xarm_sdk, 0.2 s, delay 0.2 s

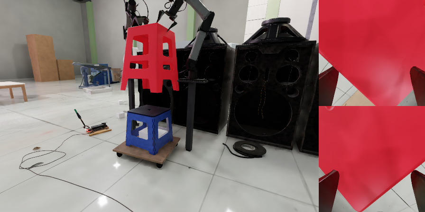R -111 -123 954, -6 64 -76, 45 -67 -60, 87. L -128 88 941, 4 -62 -78, -31 -75 58, 87. Camera -1141 -804 684, 80 55 -24, 57 -82 0
right.set_servo_cartesian([-111.1, -123.4, 953.5, -141.9, -14.3, 23.0])
right.set_gripper_position(850)
left.set_servo_cartesian([-127.8, 88.1, 940.9, 143.3, -13.0, -13.1])
left.set_gripper_position(850)

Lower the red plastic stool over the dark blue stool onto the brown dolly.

right.set_servo_cartesian([-117.6, -88.8, 948.0, -137.3, -22.5, 14.2])
left.set_servo_cartesian([-129.8, 49.5, 940.8, 138.2, -22.8, -6.7])
